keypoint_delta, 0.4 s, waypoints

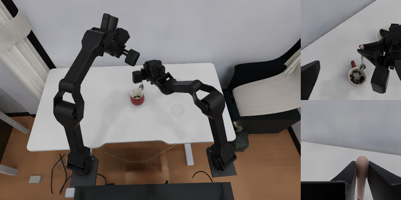R -37 783 664, -51 40 76, 86 23 46, 9. L -105 616 616, 36 78 51, 82 0 -57, 86. Camera 1032, 1 86 51, 100 -1 0

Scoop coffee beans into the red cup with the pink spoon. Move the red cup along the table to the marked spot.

R533461502528511515514508501
